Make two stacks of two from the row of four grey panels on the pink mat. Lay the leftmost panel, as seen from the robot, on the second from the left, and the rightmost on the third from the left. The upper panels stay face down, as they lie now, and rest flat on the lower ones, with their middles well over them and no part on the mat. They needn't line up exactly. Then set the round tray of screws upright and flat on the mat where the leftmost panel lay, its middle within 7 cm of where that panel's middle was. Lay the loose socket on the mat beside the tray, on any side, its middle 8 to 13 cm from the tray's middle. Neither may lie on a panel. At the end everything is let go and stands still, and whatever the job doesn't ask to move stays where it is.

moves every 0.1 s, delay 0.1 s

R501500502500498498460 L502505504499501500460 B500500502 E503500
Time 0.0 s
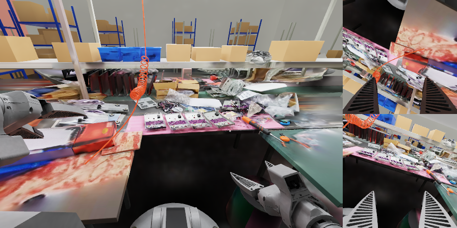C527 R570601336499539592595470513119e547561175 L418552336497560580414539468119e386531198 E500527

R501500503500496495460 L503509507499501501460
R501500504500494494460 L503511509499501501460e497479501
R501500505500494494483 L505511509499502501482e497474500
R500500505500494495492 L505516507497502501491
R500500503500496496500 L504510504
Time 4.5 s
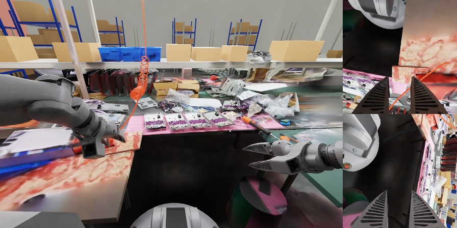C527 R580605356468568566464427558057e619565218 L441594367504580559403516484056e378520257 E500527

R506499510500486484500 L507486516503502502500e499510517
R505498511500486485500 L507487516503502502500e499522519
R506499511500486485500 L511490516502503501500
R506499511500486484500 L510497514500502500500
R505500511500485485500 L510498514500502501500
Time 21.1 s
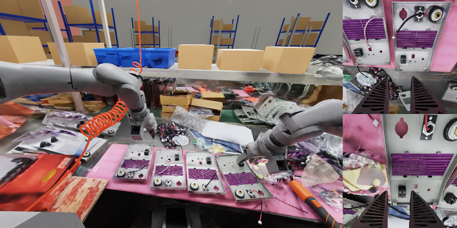C527 R590632375496589545400500491057e627564269 L471613397502590544400500504056e405509313 E500527

L499567497e513513513
L500552497e511511511
L502522499e506505505
L502504501
hold
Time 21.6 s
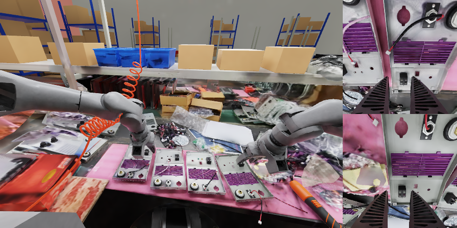C527 R590632375496589545400500491057e627564269 L471633395502590544400500504056e408512316 E500527

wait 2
L500502500500501500500
R501500500 L500503500
L500503499
R501501500 L500504498
L500505498
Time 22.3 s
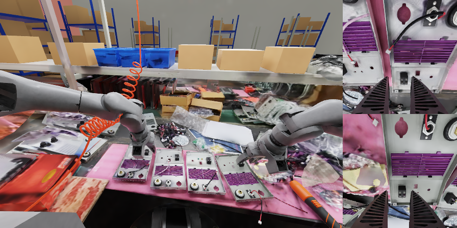C527 R591632375496589545400500491057e627564269 L471633396503589545400501505056e408513316 E500527

R501501500 L500505499
Re497506501 L500504499500501501500
Re497506502 L500504499
R501502499 L500504499
R502501499500501499500 L500504499
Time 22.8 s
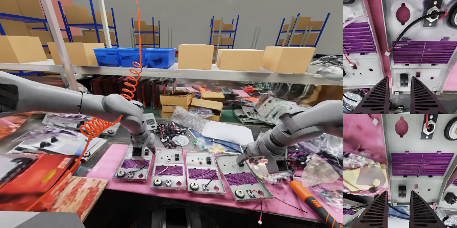C527 R591632375496589546400500491057e626565269 L471635396502589545400500506056e409513317 E500527

L500503499
R499502499 L500503499
R499503499 L500502499
R500504500 L500502499
R501503500 L500502500
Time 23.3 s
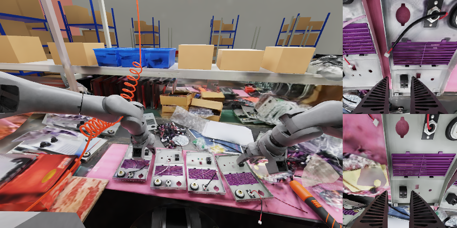C527 R591633375497589546400501492057e626565268 L471635396502589545400500506056e409514317 E500527

R500503500 L500503500
R500503500 L500502500
R501503500 L500502499
R501503500
R501503500
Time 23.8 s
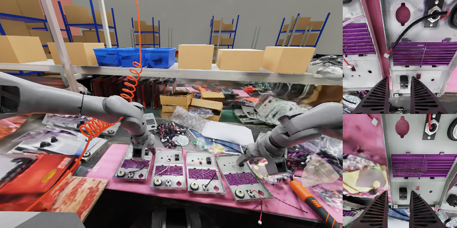C527 R591634375497589546400501492057e626566268 L471636396502589545400500506056e409514317 E500527

R500503500 L500502500
R500503500 L500503500
R500503500 L500503500
R500500500 L500500500
R500500500
